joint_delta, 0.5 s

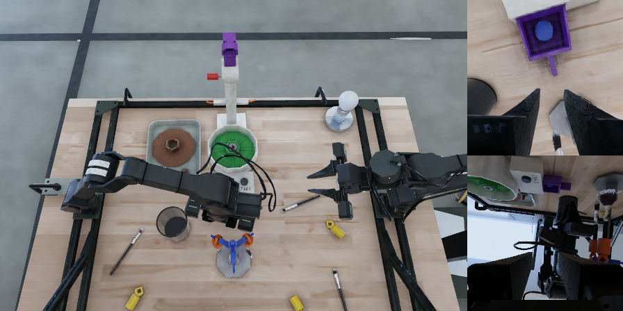R joints 5 37 28 -16 8 -4, -2 -190 215, 5 92 -40, -99 0 -13, 30. L joints -8 125 104 -69 -1 -82, -59 44 76, 1 -3 -100, -27 -96 3, 26. Camera -294 4 1020, 42 1 -91, 0 -100 -1

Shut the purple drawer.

R501433518434486546499 L495536537485501471501
